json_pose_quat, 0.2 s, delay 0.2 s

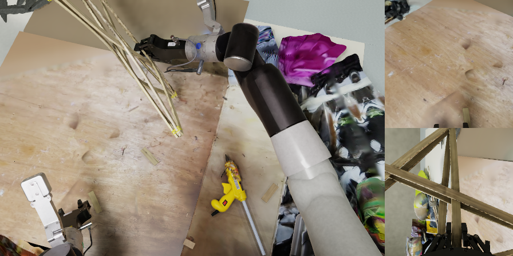R 677 -39 229, 50 75 -44, -15 -42 -89, 16. L 381 224 100, 61 10 -79, 17 -99 1, 40. Camera 169 -12 987, 35 -10 -93, -28 -96 0
{"right": {"position": [0.677, -0.039, 0.229], "rotation": [0.499, -0.823, 0.203, -0.181], "gripper": 0.016}, "left": {"position": [0.381, 0.224, 0.100], "rotation": [0.025, -0.942, -0.080, -0.326], "gripper": 0.040}}

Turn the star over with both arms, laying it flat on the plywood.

{"right": {"position": [0.682, -0.053, 0.208], "rotation": [0.400, -0.877, 0.121, -0.239], "gripper": 0.000}}
